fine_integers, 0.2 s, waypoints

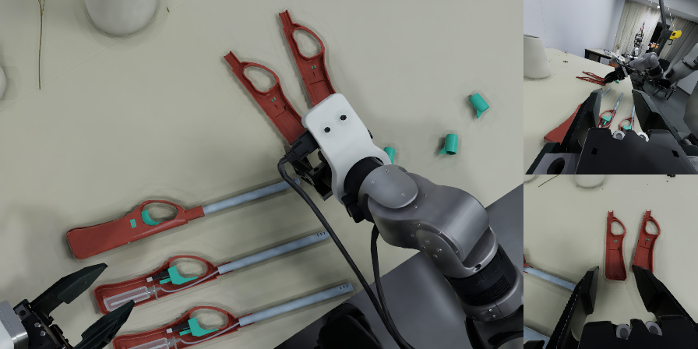R 318 -175 30, 76 8 -64, 9 -100 -1, 45. L 275 79 133, 12 -99 1, -96 -11 25, 43. Camera 157 -11 827, 19 -12 -97, -54 -84 0
31799,-17507,2990,-28013,-1177,-13002,4454,27466,7885,13268,13824,-9440,11170,4253

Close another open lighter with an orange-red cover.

31796,-17287,2873,-28146,-1037,-13061,4478,27364,8132,13915,13603,-8987,11544,4352
